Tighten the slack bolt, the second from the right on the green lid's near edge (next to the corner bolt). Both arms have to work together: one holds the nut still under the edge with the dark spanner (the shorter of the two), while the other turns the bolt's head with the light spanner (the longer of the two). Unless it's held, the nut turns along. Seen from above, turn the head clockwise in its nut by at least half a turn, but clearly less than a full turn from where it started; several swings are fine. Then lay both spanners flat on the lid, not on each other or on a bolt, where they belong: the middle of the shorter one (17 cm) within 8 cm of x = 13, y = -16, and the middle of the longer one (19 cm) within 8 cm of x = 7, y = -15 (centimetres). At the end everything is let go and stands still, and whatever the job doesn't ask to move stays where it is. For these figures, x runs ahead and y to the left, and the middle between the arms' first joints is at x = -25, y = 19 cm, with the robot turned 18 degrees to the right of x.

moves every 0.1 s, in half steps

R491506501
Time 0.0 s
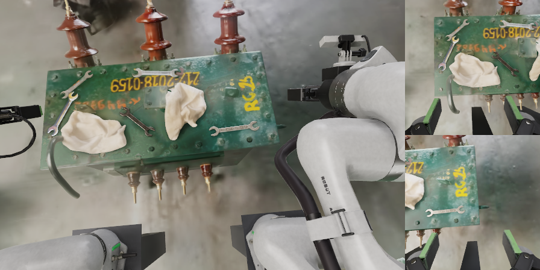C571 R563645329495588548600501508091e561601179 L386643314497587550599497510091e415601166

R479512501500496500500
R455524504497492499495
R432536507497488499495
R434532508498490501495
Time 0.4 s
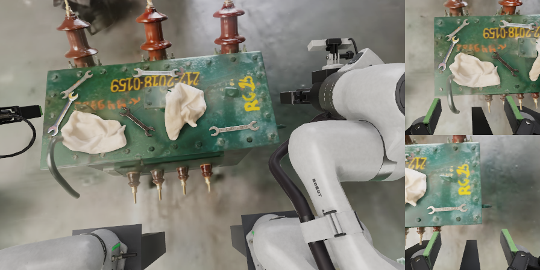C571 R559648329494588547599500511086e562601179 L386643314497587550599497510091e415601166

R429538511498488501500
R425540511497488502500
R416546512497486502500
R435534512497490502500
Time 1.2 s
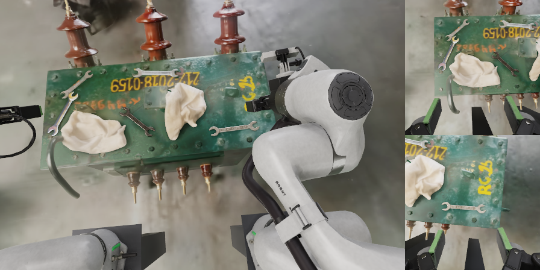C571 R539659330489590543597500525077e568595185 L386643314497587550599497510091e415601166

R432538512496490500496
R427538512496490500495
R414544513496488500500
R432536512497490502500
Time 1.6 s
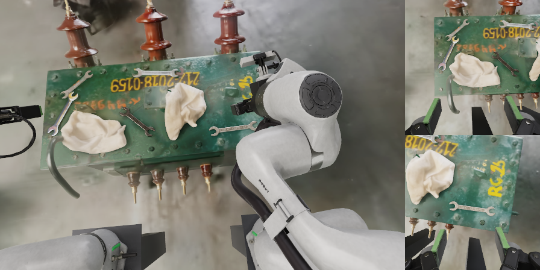C571 R529665331487591540595500531072e569591191 L386643314497587550599497510091e415601166

R430538513497490502500
R427540512496490500500
R416544512496488500500
R432534512496490500500
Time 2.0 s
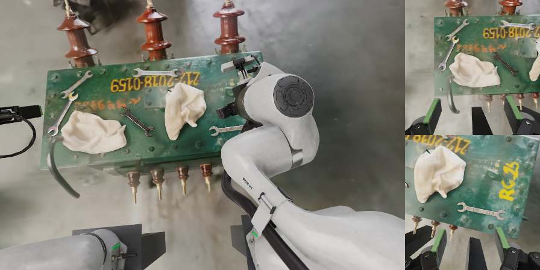C571 R518672331485591538592499538072e569585199 L386643314497587550599497510091e415601166

R429536514496490500491
R422536518494490501491
R410538518494488501494
R426530518494490501500
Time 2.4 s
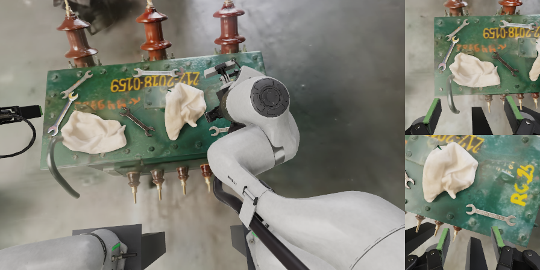C571 R509678331483592535590499544063e567581208 L386643314497587550599497510091e415601166

R423532520496490500495
R418536520496490500495
R408540519496488500500
R426532518494490501500
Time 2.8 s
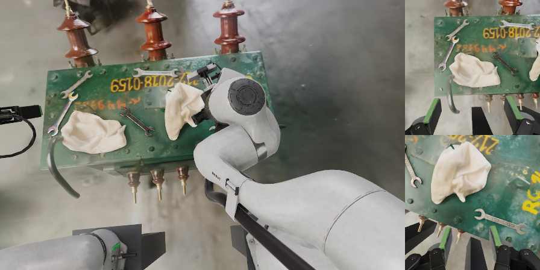C571 R499683332482593533587499550058e563577218 L386643314497587550599497510091e415601166

R422536518494490501500
R418538520494490501500
R407542520496488500500
R423534517496490500500
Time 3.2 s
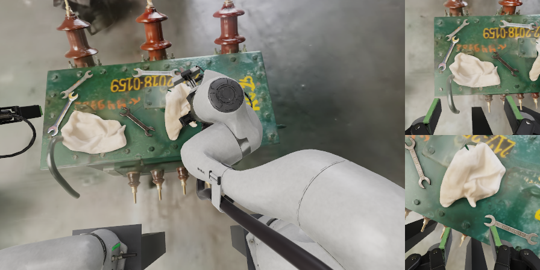C571 R489689333481594530583499555058e558575228 L386643314497587550599497510091e415601166

R420536519496490500491
R417538521496488500491
R407542520496486500494
R424534519497490499500
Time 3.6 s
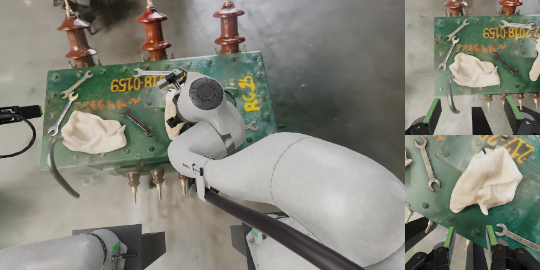C571 R479694334480594526580500561048e552574238 L386643314497587550599497510091e415601166

R423538520497488499496
R419540522497488499500
R409544521496486498500
R426534520497490499500
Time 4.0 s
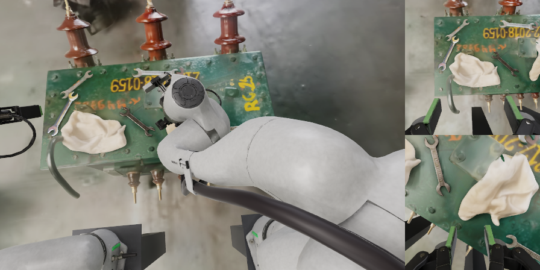C571 R469700334480595523575500566044e546575248 L386643314497587550599497510091e415601166

R421538521497490499495
R417540521497488499495
R407544520497486499500
R423536517497490499500
